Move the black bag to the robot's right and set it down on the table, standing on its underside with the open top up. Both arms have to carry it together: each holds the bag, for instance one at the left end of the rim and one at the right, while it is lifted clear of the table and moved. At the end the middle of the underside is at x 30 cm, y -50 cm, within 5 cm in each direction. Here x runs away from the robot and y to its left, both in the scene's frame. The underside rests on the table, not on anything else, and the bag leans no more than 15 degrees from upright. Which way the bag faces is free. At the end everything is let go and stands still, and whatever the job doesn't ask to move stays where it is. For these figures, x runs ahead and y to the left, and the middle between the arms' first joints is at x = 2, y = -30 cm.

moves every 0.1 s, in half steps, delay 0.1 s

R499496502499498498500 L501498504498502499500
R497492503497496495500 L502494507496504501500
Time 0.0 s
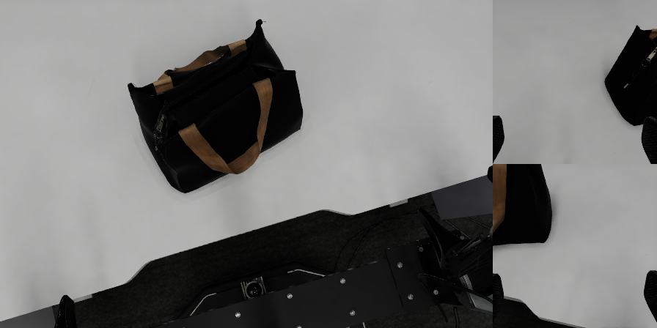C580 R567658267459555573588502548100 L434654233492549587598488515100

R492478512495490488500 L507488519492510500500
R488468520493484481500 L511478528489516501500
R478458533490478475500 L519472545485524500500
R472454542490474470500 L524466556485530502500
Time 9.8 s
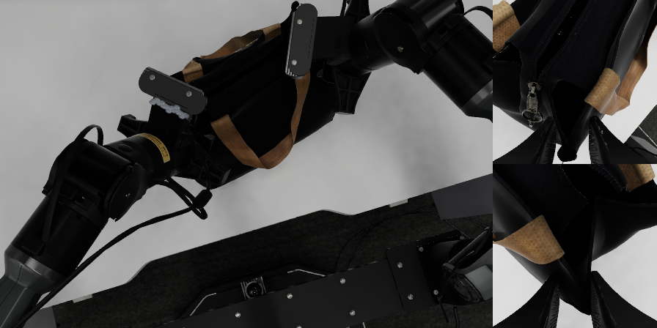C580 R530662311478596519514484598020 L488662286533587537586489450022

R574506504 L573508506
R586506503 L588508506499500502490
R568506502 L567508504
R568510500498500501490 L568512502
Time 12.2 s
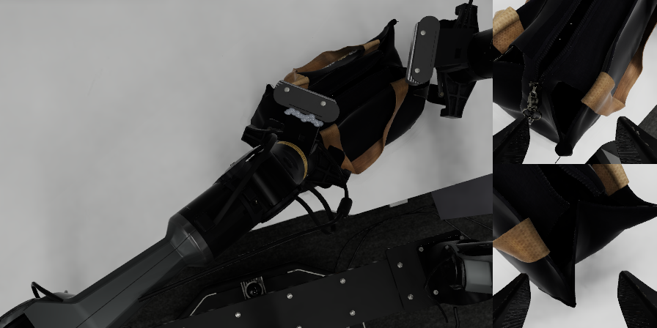C580 R564673313477595521516482597061 L523673286533587537587487453062

R502500484496496501500 L490506497502506507500
R506482479501496502500 L484490491502506507500
R513452475509496505500 L473464478502506507500
R517428469513496506500 L465440470502506507500
R515432469511494505500 L465442470502504507500
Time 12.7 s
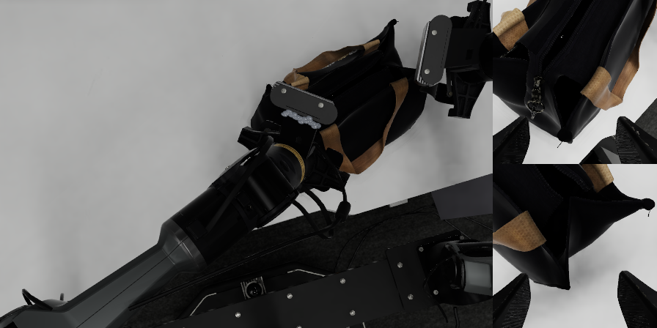C580 R567665312476592530517474595061 L520667283533587537587487453062

R510444470509494505500 L470450475503504505500
R505470474503494503500 L479472486503504505500
R501486480499494502500 L487486494503506505500
R498500485495494503500 L492498500503506505500
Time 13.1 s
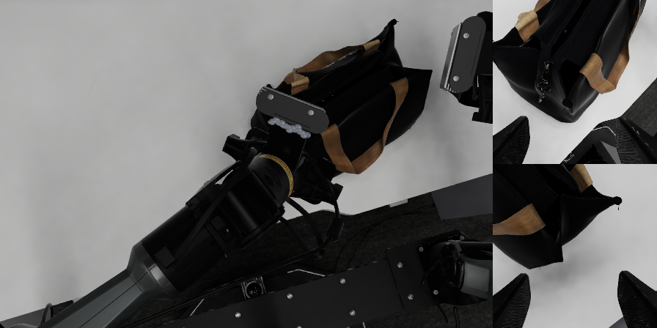C580 R569657310475589537517467593061 L517659280533587537587487453062

R495506486493494502500 L495504503503506505500
R494508486491494502500 L497506503503504505500
R494510486491494502500 L497508503503504505500
R494510486491494502500 L497508503503504505500
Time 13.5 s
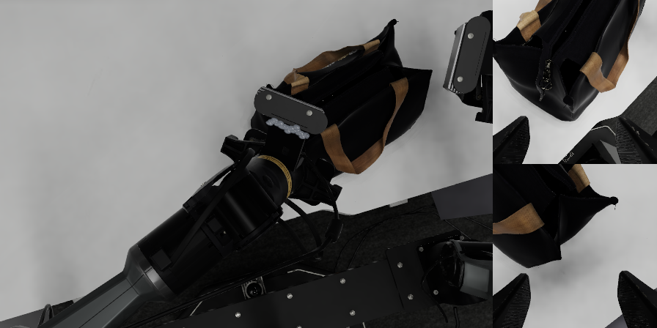C580 R569656310474589537517467593061 L517659279533587537587487453062

R494512486491494502500 L496508505503506505500
R494512486491494502500 L496508505503504505500
R494512486491494502500 L496508505503504505500
R494512486491494502500 L496508505503504505500
R494512486491494502500 L496508505503504505500
R495510488494496500500 L496508505503504505500
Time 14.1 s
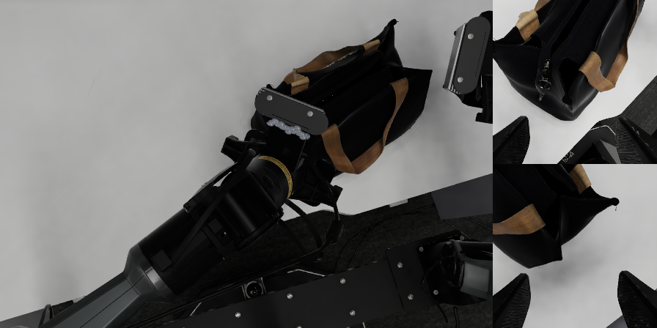C580 R569656309473589536516467593061 L517659279533587537587487453062

R498508493 L496508505503504505500
R499508496 L496508505503504505500
R501508498 L496508505503504505500
R499508498 L496508505503504505500
R499508498 L496506505
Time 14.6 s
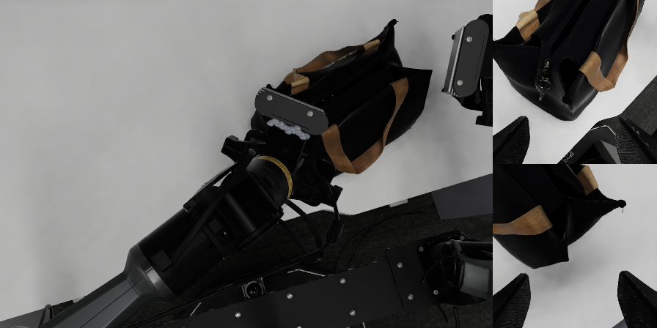C580 R568656309473590535516469594061 L517659279533587537587487453062

R499508498 L496506505
R501508498 L497506503
R501508498 L497506503
R501506498 L497506503
R501506498 L496506505
R501506498 L496506505
R501506498 L497506503
R501506498 L497506503
R501506498 L497506503
R500504500 L497506503
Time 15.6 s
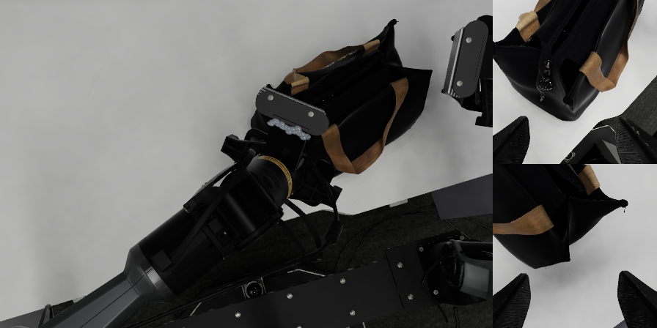C580 R568657308473590534515469594061 L517659279533587537587488452062

L497506503
L499506504
L499506502
L499506502
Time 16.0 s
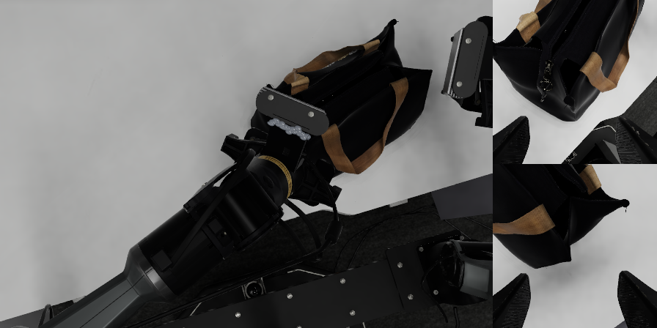C580 R568657308473590534515470594061 L517659280532587537587489451062

L499506502
L499506502
L499506502
L499506502
L499506502
L500504500
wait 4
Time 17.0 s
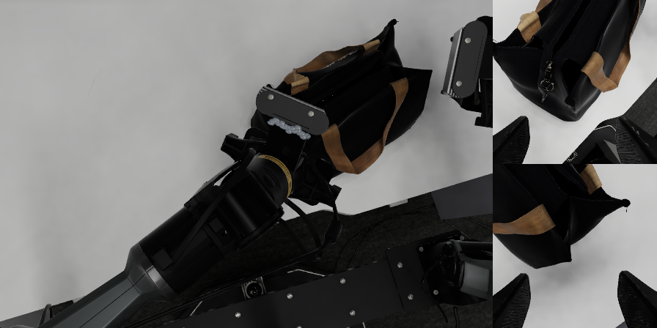C580 R568657308473590534515470594061 L517659280532587537587489451062

done
